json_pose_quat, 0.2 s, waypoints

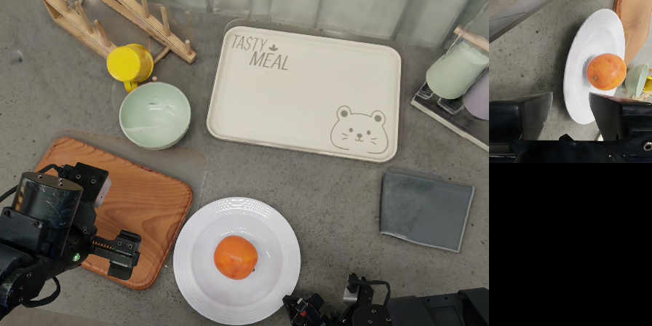R 243 -114 64, 44 59 -68, 39 55 74, 44. L 304 187 211, 37 -6 -93, 20 98 2, 86. Camera 182 -38 862, 36 4 -93, 11 -99 0
{"right": {"position": [0.243, -0.114, 0.064], "rotation": [0.129, 0.281, 0.871, 0.381], "gripper": 0.044}, "left": {"position": [0.304, 0.187, 0.211], "rotation": [0.191, 0.100, 0.976, -0.010], "gripper": 0.086}}

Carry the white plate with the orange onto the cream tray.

{"right": {"rotation": [0.128, 0.280, 0.871, 0.382]}, "left": {"position": [0.305, 0.184, 0.214], "rotation": [0.196, 0.104, 0.975, -0.019]}}
